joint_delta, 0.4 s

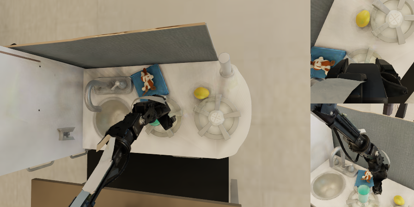R joints -8 29 20 -13 31 63, 347 -72 113, 14 -16 -98, -86 -50 -4, 55. Camera 353 -246 732, 2 31 -95, 2 -95 -31

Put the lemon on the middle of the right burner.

R428580351583607534501
